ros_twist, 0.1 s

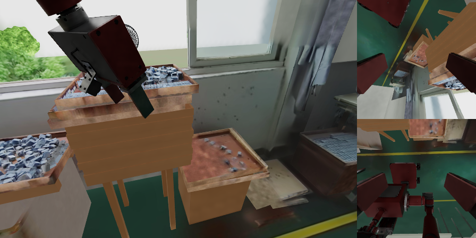R 392 -275 261, 0 0 -100, 0 -100 0, 92. L 406 17 84, 23 -33 -92, 82 57 0, 92. Base. Head -14 30. Camera 85 -11 215, 85 -18 -49, -22 -98 -2

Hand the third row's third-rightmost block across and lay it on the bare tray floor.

right_twist: {linear: {x: 0.000, y: 0.000, z: 0.000}, angular: {x: 0.00, y: 0.00, z: 0.00}}
right_gripper: {position: 0.092}
left_twist: {linear: {x: 0.000, y: 0.000, z: 0.000}, angular: {x: 0.00, y: 0.00, z: 0.00}}
left_gripper: {position: 0.092}
cmd_vel: {linear: {x: 0.049, y: 0.008}, angular: {z: 0.00}}
head: {pan: 0.00, tilt: 0.00}
